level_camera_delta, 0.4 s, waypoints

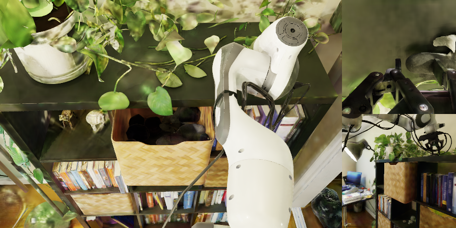R 249 670 684, -1 85 53, -100 0 0, 50. Camera 1076, 0 80 60, 100 0 0

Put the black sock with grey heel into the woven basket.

R501503508501500500450
